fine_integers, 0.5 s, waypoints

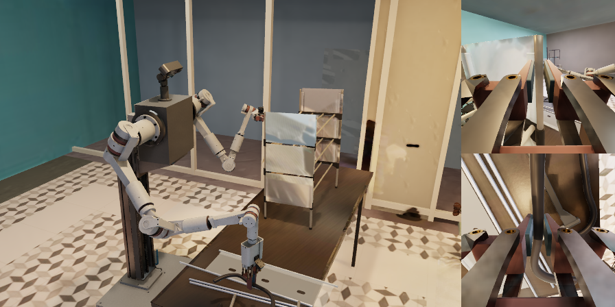R 578 -443 112, 0 0 -100, -41 -91 0, 12. L 420 268 569, 41 -90 14, -90 -42 -5, 13. Camera 944 -1679 1114, -32 88 -34, 94 34 0
57842,-44328,11188,-30699,6658,50,1209,42044,26769,56866,13734,-9363,16445,1254

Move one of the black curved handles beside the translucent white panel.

57844,-21527,6544,-31154,713,605,0,42051,26781,56885,13737,-9344,16435,0
